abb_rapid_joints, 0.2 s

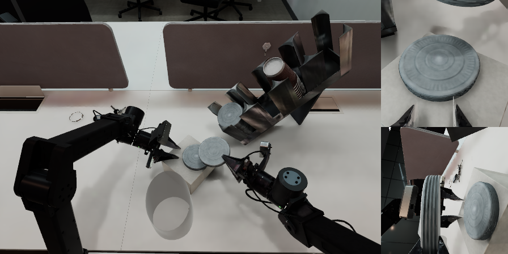R joints 25 63 18 40 -22 74, 285 -97 183, 67 74 -11, 9 -23 -97, 12. L joints -14 114 79 -42 63 76, 351 58 108, -12 -89 -43, -99 13 1, 35. Camera -16 -3 733, 61 2 -80, 1 -100 -1
T_ROB_R: MoveAbsJ [24.6,63.2,18.4,40.2,-22.0,73.6], vmax, fine, tool0;
T_ROB_R: g_MoveTo 11.7;
T_ROB_L: MoveAbsJ [-13.8,113.5,79.4,-41.7,62.8,76.4], vmax, fine, tool0;
T_ROB_L: g_MoveTo 34.5;

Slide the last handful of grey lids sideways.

T_ROB_R: MoveAbsJ [31.7,55.9,24.9,24.2,-0.8,63.1], vmax, fine, tool0;
T_ROB_R: g_MoveTo 0.0;
T_ROB_L: MoveAbsJ [-13.7,113.9,79.7,-41.7,62.8,77.0], vmax, fine, tool0;
T_ROB_L: g_MoveTo 33.7;
